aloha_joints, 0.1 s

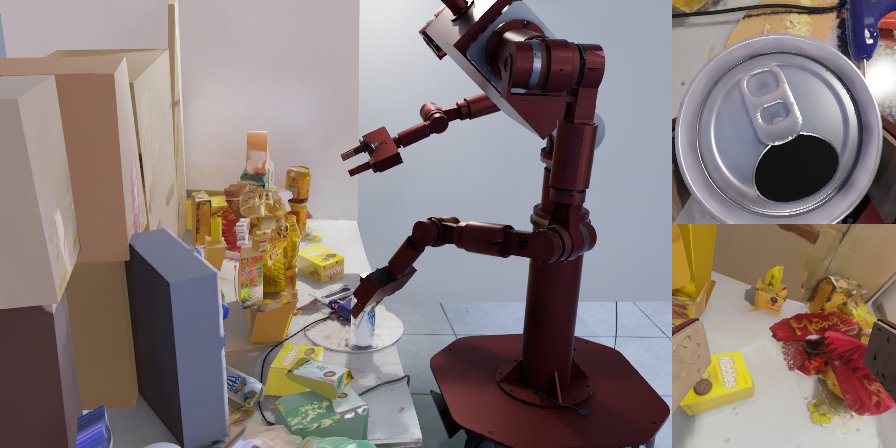R joints 95 -66 -81 -115 13 9 -7, 270 -417 313, 92 1 -40, 15 -94 31, 74. L joints 41 87 -33 -80 3 45 -12, 296 99 103, 39 -43 -81, -74 -67 -1, 57. Camera 537 1776 934, -10 -93 -34, -99 10 0
[0.718, 1.523, -0.578, -1.404, 0.054, 0.782, -0.205, 0.77, 1.655, -1.144, -1.414, -2.015, 0.233, 0.164, -0.130, 1.00]

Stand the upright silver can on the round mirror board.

[0.719, 1.527, -0.575, -1.386, 0.056, 0.780, -0.207, 0.99, 1.655, -1.144, -1.414, -2.015, 0.233, 0.164, -0.130, 1.00]
